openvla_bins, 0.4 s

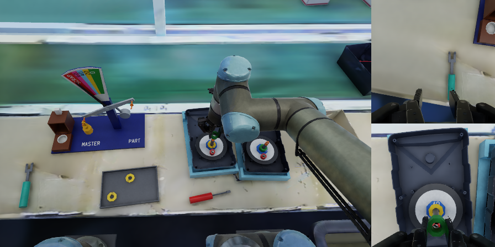R 102 38 772, -4 53 85, 100 1 4, 27. L -612 120 607, -3 53 85, 98 -17 14, 43. Camera 799, 4 -53 -85

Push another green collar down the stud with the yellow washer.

127 135 138 128 127 126 0 128 128 128 128 128 128 122
